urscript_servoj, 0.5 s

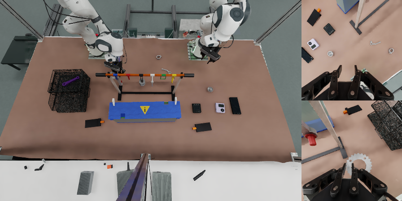R joints 55 -2 -10 -154 -47 151 108, 335 -261 107, 32 -17 -93, -39 -92 3, 24. L joints 12 -50 -26 -159 -21 111 41, 292 436 279, 0 0 -100, -65 -76 0, 48. Camera 868 27 1050, -31 0 -95, -1 100 0
servoj([0.9522, -0.0380, -0.1783, -2.6827, -0.8210, 2.6308, 1.8852]) # right
rq_move(185) # right
servoj([0.2108, -0.8720, -0.4564, -2.7805, -0.3675, 1.9340, 0.7129]) # left
rq_move(115) # left

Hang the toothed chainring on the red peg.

servoj([1.0384, -0.0287, -0.0402, -2.5572, -1.1363, 2.3635, 1.9703]) # right
rq_move(254) # right
rq_move(114) # left
